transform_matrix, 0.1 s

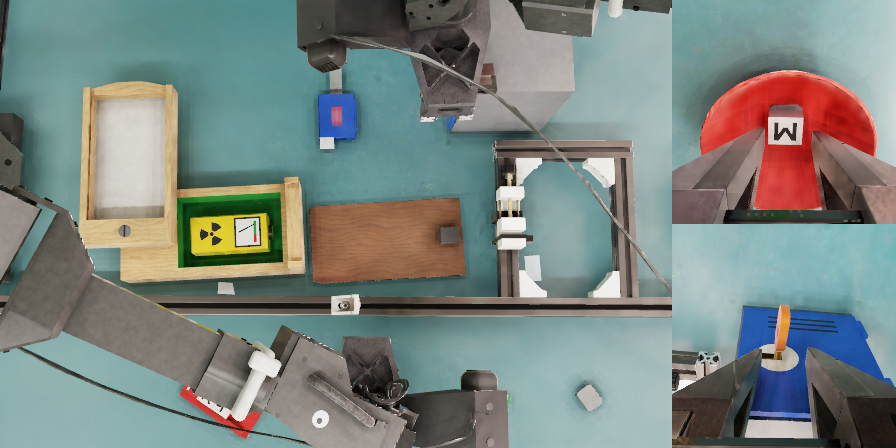R 117 -73 132, 0 -3 -100, 100 4 0, 24. L -221 -6 31, 1 0 -100, -100 0 -1, 26. Camera -162 14 804, 18 1 -98, 1 -100 -1
right matrix: -0.042 0.999 -0.001 0.117 0.999 0.042 -0.028 -0.073 -0.028 -0.002 -1.000 0.132; gripper: 0.024
left matrix: 0.003 -1.000 0.010 -0.221 -1.000 -0.003 0.005 -0.006 -0.005 -0.010 -1.000 0.031; gripper: 0.026

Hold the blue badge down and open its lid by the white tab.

right matrix: -0.388 0.922 0.006 0.091 0.922 0.388 0.000 -0.106 -0.002 0.005 -1.000 0.179; gripper: 0.025
left matrix: 0.000 -1.000 0.008 -0.221 -1.000 0.000 0.005 -0.009 -0.005 -0.008 -1.000 0.059; gripper: 0.025
